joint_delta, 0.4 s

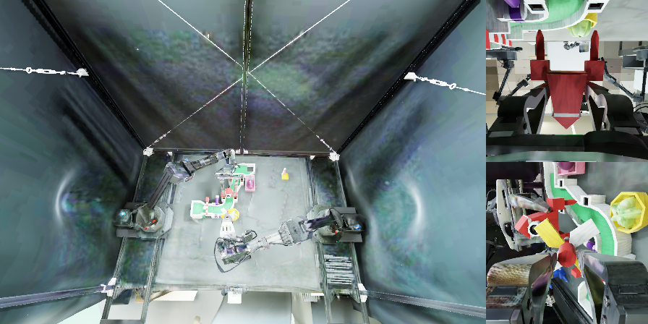R joints 19 47 -41 -56 104 -164, -2 63 163, 86 0 -51, -51 0 -86, 18. L joints 40 43 -20 -58 116 127, 129 62 141, -97 0 -26, -1 -100 1, 42. Camera -234 9 1226, 45 -1 -90, 2 -100 2

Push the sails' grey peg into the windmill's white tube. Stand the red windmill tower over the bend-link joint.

R499492497495499498482 L503527495511498506458
